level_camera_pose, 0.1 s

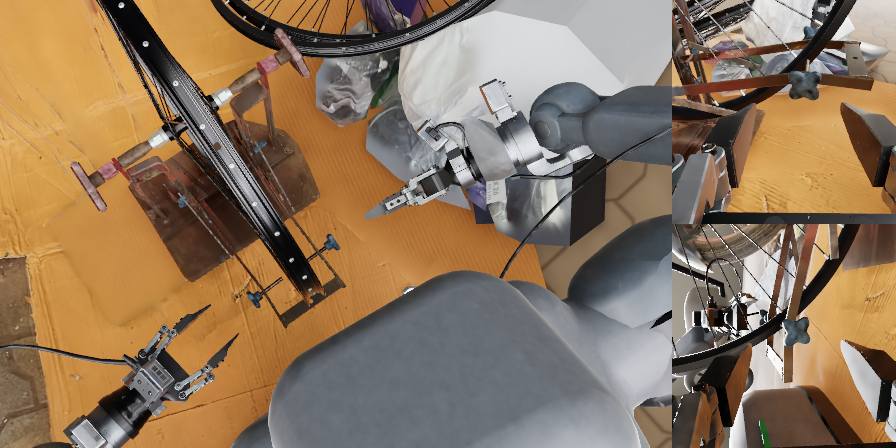R 54 1195 210, -88 26 -40, 17 95 26, 61. L -164 1205 52, 69 21 69, 70 2 -71, 55. Camera 1428, 0 99 16, 100 0 0
R513799302412526460517595526061 L459801263569521569570502429055

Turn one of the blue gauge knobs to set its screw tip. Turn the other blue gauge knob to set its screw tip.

L458799262568524570572502430061
